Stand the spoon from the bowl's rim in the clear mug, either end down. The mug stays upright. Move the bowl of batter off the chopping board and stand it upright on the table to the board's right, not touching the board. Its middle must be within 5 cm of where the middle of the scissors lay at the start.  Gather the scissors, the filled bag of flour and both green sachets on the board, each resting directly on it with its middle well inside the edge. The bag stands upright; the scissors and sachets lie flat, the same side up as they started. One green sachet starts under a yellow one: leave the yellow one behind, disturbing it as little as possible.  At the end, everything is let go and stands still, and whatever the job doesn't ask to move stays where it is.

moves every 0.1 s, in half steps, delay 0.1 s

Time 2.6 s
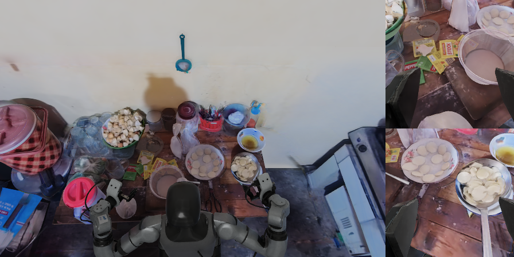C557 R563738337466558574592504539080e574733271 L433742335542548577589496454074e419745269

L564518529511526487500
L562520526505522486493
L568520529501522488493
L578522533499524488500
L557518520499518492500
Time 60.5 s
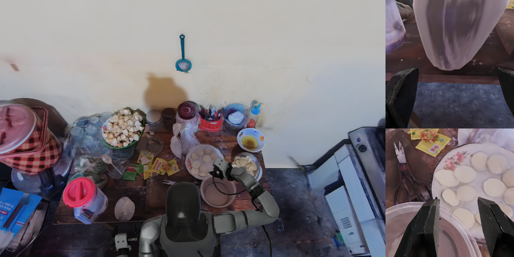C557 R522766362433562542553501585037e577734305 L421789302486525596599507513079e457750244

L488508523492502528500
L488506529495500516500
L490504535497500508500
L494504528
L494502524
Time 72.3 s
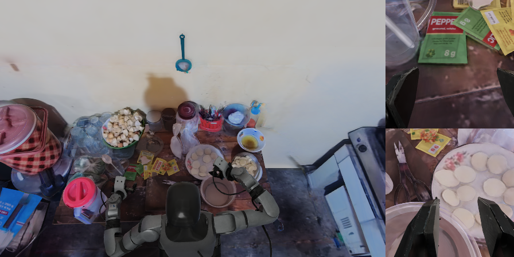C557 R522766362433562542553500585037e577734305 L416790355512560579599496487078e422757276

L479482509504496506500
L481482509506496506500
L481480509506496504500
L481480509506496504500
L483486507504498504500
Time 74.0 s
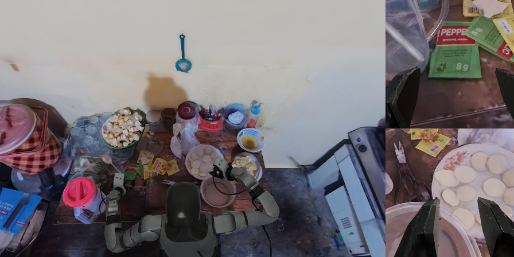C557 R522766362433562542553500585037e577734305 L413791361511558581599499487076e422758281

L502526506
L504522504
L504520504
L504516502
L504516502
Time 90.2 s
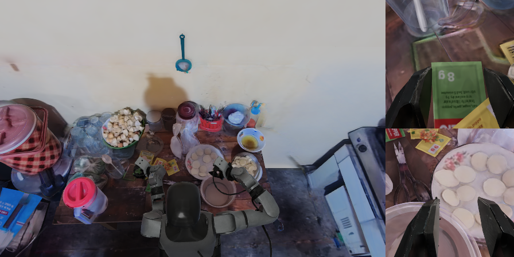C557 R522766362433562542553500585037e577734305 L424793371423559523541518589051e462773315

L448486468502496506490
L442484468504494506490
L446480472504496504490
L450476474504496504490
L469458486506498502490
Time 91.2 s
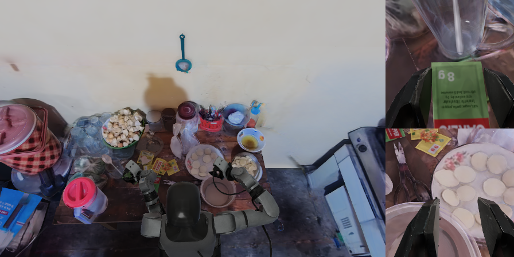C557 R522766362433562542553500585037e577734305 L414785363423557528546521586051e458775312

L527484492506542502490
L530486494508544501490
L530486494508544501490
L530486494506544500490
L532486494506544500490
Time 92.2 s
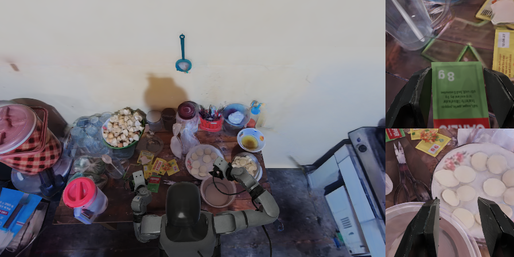C557 R522766362433562542553500585037e577734305 L426786357455558568589521541051e444777292

L538488497510542495490
L530484496510542497490
L526482496510540501490
L520480497512540503490
L522480498512540503490
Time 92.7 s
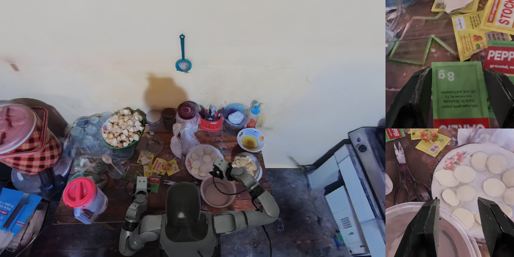C557 R522766362433562542553500585037e577734305 L436788353488560579599516503051e431767277

L520478497512540503490
L518480497510540503490
L518482495510540503490e471450480
L518482495508540505490
L523484494504540504490
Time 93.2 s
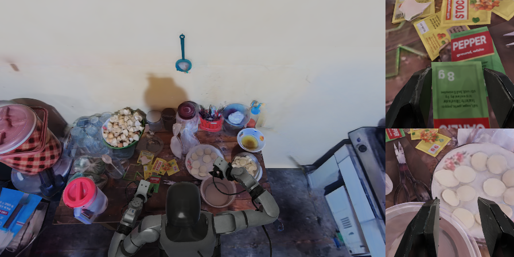C557 R522766362433562542553500585037e577734305 L443788350517560579594513470051e425757271

L523484494502540504490
L523486490498540506490
L523488488496540506490
L525488488496540506490
L523490488496540506490
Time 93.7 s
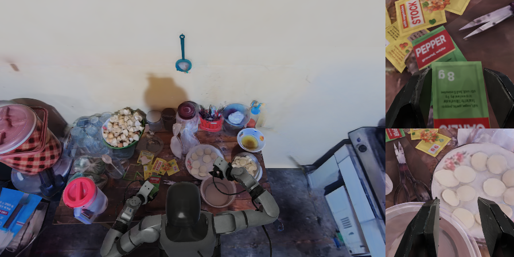C557 R522766362433562542553500585037e577734305 L450788346539563567581510442051e420751272

L525490488496540506490
L525488488498540506490
L527488488498540506490
L527490488496540504490
L527492488496542504490
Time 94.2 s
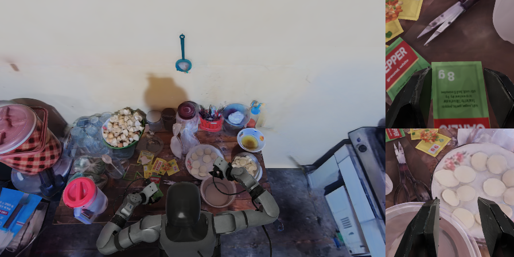C557 R522766362433562542553500585037e577734305 L459788340558569543556504417051e417746279

L525494486494542504490
L527494486494542506490
L521500489496532504490
L513508493498524504490
L502514500502512502490
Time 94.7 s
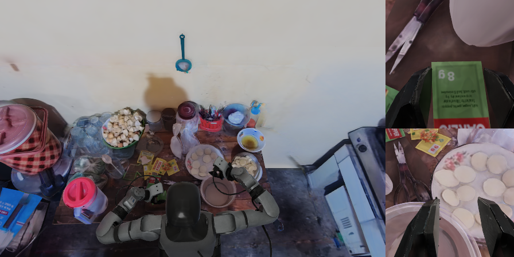C557 R522766362433562542553500585037e577734305 L466788336567572517528497404051e415744287

L497512508506504502490
L495510512508500503490
L495504516510500503490
L495502520510498503490
L493502520510498503490
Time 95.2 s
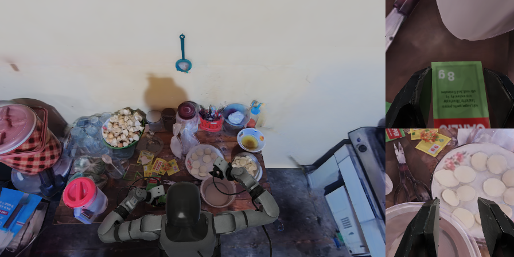C557 R522766362433562542553500585037e577734305 L467793334568572512523495403051e416746288

L493504520510498503490
L493504518508498503490
L491502515506496502490
L487500513506496504490
L487500513506496504490
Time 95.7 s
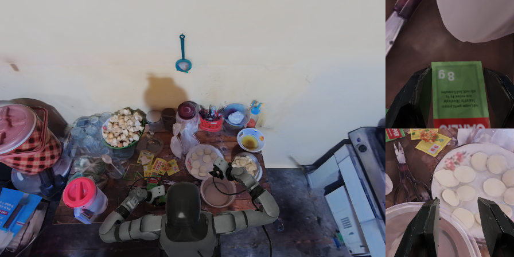C557 R522766362433562542553500585037e577734305 L468794335569571513522497402051e416748289

L487500511504496504490
L487500513504494504490
L487500511504494504490
L489500511504496504490
L493500508
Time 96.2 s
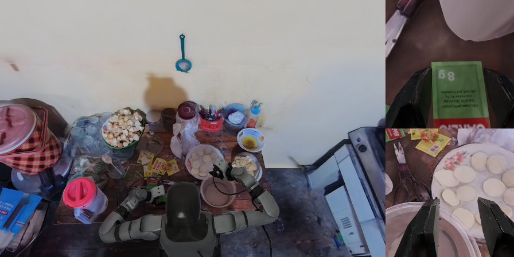C557 R522766362433562542553500585037e577734305 L467794335569571514523498403051e416748288

L496500504
L498500504
hold
hold
hold
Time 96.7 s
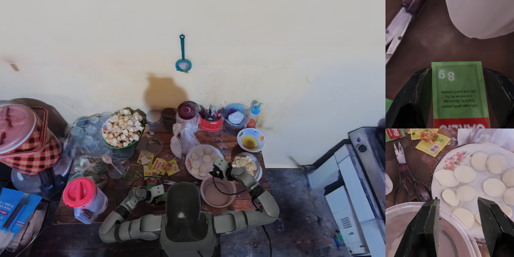C557 R522766362433562542553500585037e577734305 L466794336568572516524499403051e416748288

hold
L500500498500500500514
L500500498500500500512
L500498498500500500508
L502500498
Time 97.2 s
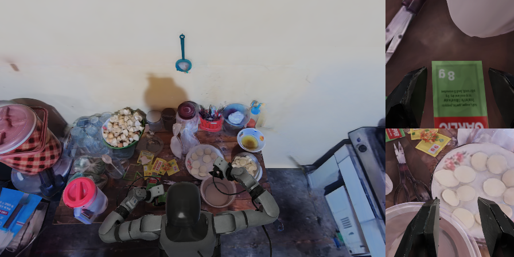C557 R522766362433562542553500585037e577734305 L466794336567572516524499403061e416747289

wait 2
L502486498
L502474500
L495448508
L497422520502504494500
L483416537503504492500
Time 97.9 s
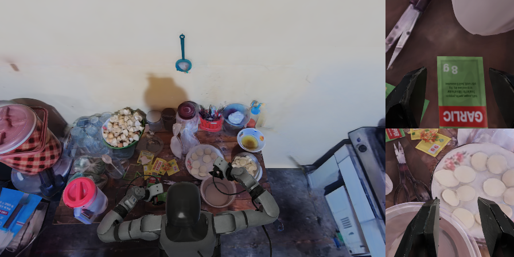C557 R522766362433562542553500585037e577734305 L463790337564575516526499403062e415744289

L476418550503504492500
L477436546502502494500
L482456531
L493478514
L500486506
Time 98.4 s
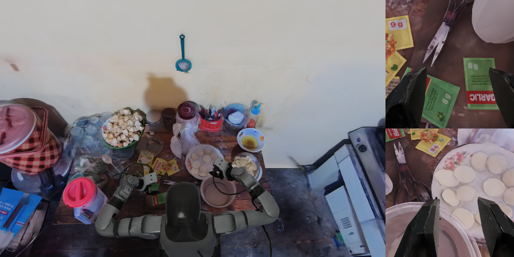C557 R522766362433562542553500585037e577734305 L458777345565574516525499403062e414739294

L504490502
L506488502
L506488502502502496500
L506488502504502496500
L504490502
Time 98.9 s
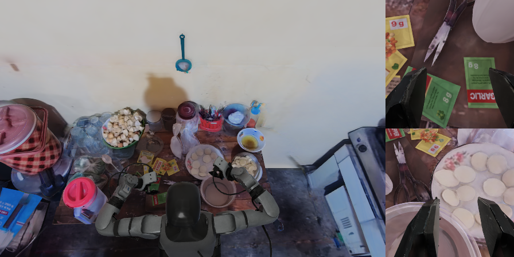C557 R522766362433562542553500585037e577734305 L458777346566574516525498403062e414739294

L504492502
L502498500
hold
hold
hold
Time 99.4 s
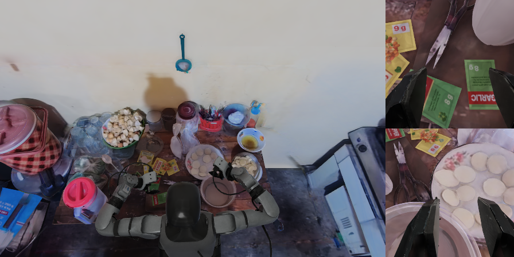C557 R522766362433562542553500585037e577734305 L458776346567573516524499403062e414739294

hold
hold
hold
hold
hold
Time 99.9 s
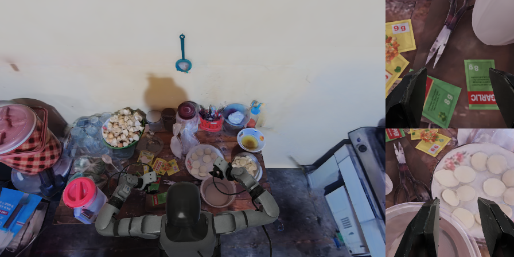C557 R522766362433562542553500585037e577734305 L458776346567573516524499403062e414739294

hold
hold
hold
hold
hold
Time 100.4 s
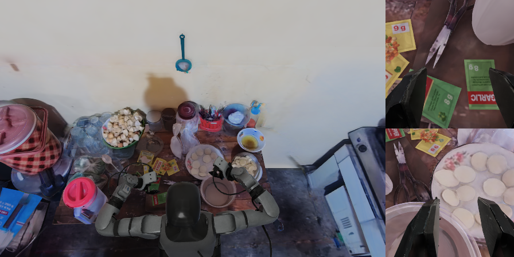C557 R522766362433562542553500585037e577734305 L458776346567573516524499403062e414739294

hold
hold
hold
hold
hold
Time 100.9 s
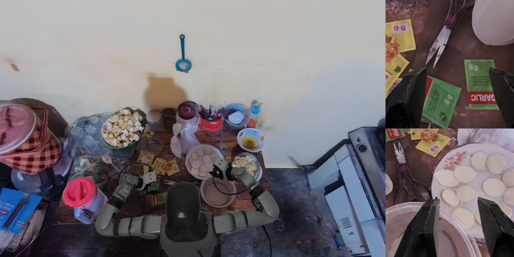C557 R522766362433562542553500585037e577734305 L458776346567573516524499403062e414739294

done
